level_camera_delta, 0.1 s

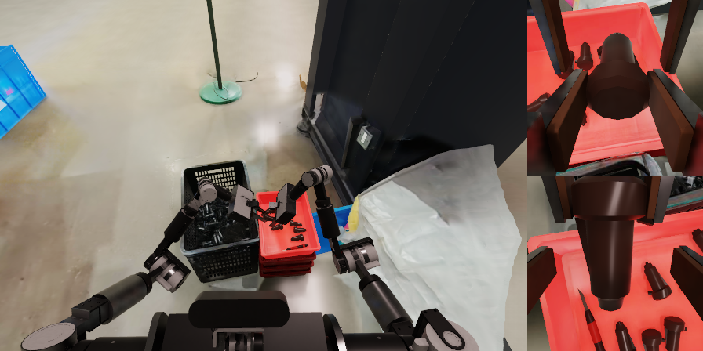R 39 973 626, -42 91 3, 8 0 100, 62. L 4 961 628, 76 64 -6, -8 0 -100, 30. Camera 1415, 0 75 67, 100 0 0

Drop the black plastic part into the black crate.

R500500500500500500501 L440537523499496499470
